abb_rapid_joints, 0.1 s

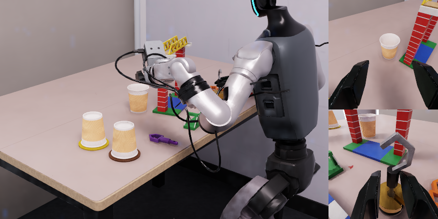R joints 2 -28 -13 -4 23 2 55, 265 -165 56, 69 70 -18, 71 -70 -1, 25. L joints -8 56 39 -30 -47 61 -42, 286 196 170, 75 -56 -34, -60 -80 1, 58. Camera -489 1169 564, 55 -75 -37, -80 -60 1
T_ROB_R: MoveAbsJ [1.5,-28.3,-12.9,-3.6,22.9,2.4,54.6], vmax, fine, tool0;
T_ROB_R: g_MoveTo 24.7;
T_ROB_L: MoveAbsJ [-8.4,56.1,39.2,-30.3,-47.1,60.8,-41.8], vmax, fine, tool0;
T_ROB_L: g_MoveTo 58.2;

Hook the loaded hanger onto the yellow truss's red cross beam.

T_ROB_R: MoveAbsJ [1.1,-28.2,-12.6,-3.4,22.5,2.0,54.3], vmax, fine, tool0;
T_ROB_R: g_MoveTo 0.0;
T_ROB_L: g_MoveTo 58.8;
